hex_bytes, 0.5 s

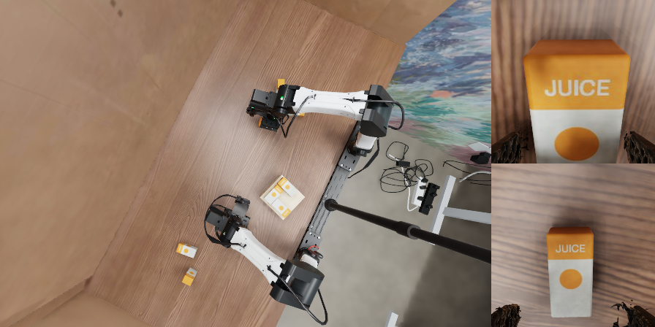R 97 879 240, -10 99 3, 24 0 97, 61. L -43 941 -170, -1 100 0, 93 0 -37, 60. Camera 964, 0 100 7, 100 0 0

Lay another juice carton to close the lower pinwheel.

8008008008008008005197F78008017FE7ED8125CD
